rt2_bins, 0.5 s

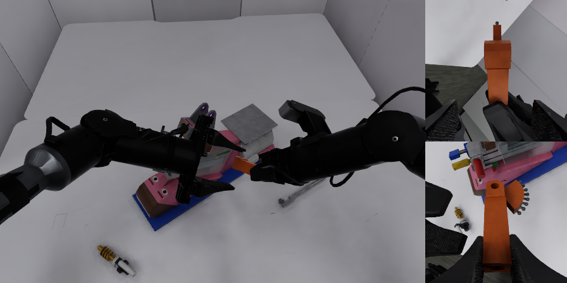R 280 -71 260, 30 60 -75, 18 -80 -57, 20. L 291 -19 271, 1 -89 -46, 66 -34 67, 61. Camera 7 37 688, 63 -5 -77, -8 -100 0

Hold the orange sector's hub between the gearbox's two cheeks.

0 129 128 128 128 128 128 255 128 128 128 128 128 128 100
